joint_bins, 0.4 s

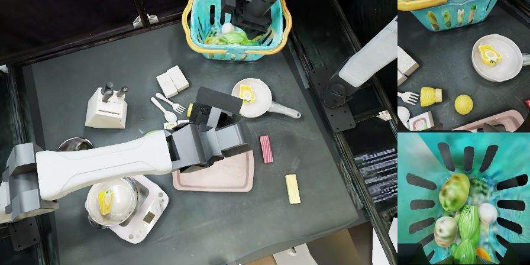R joints -56 92 61 -44 -13 -37, 252 -299 72, 11 32 -94, 93 -36 -1, 32. L joints -9 138 122 -49 -34 -49, 16 -88 73, 52 -41 -75, -62 -79 0, 60. Camera -116 -4 723, 21 -8 -97, -34 -94 0

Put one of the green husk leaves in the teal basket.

128 131 122 137 128 128 75 128 128 128 128 128 128 205
